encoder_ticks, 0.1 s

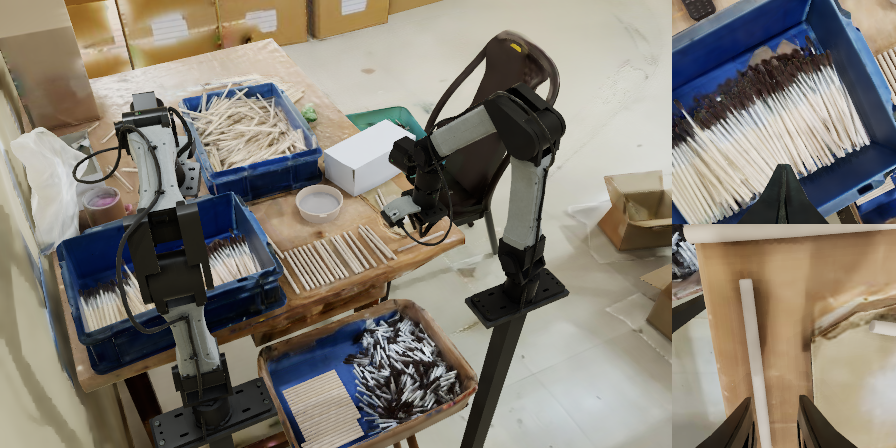R joints 16 98 51 -41 0 -76, 269 -252 36, 5 1 -100, 100 4 5, 26. L joints -7 83 87 -72 7 17, 314 268 271, 36 -17 -91, -43 -90 0, 0. Camera -587 363 981, 68 -31 -67, -42 -91 0
2232,3159,2632,1583,2051,1185,26,1966,2988,3039,1233,2132,2237,0

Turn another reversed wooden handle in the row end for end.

2231,3193,2630,1583,2052,1190,26,1966,2988,3039,1233,2132,2237,0
